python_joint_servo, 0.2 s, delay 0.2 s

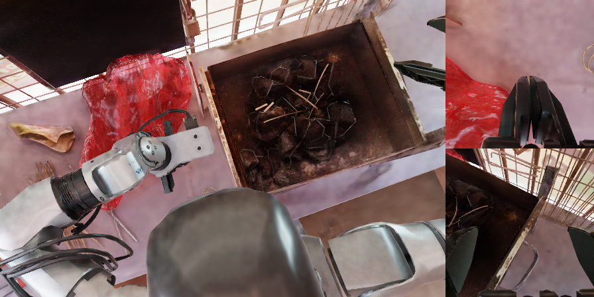R joints 8 -80 -58 5 36 49 81, 244 -338 240, 67 43 -60, 52 -86 -4, 82. L joints -82 55 -69 -29 -53 67 -28, 219 41 44, 0 -35 -93, -100 2 0, 2. Camera 103 3 691, 17 -5 -98, -30 -96 0
right.servo_j([0.146, -1.389, -1.011, 0.096, 0.631, 0.861, 1.420])
right.gripper.move(0.082)
left.servo_j([-1.428, 0.967, -1.207, -0.502, -0.932, 1.172, -0.487])
left.gripper.move(0.002)

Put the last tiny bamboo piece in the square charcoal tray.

left.servo_j([-1.531, 1.025, -1.144, -0.513, -0.981, 1.184, -0.610])
left.gripper.move(0.000)
